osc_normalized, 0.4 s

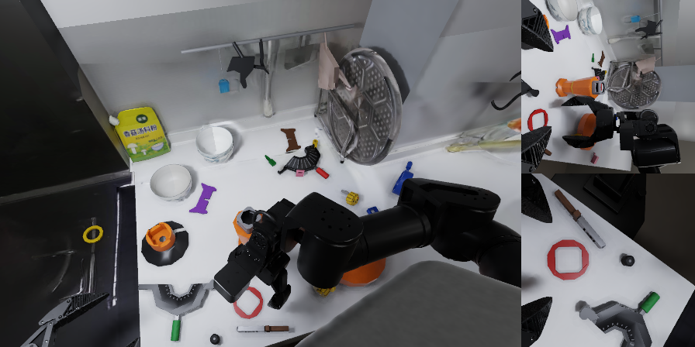R 294 60 69, -16 25 -96, 83 56 1, 92. L 281 280 224, 48 -84 -27, -87 -49 -1, 92. Camera 143 81 766, 54 -15 -83, -26 -97 0

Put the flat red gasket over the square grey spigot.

[-0.011, 0.018, -0.056, -0.035, -0.010, 0.023, -1.00, 0.000, 0.000, 0.000, 0.000, 0.000, 0.000, -1.00]
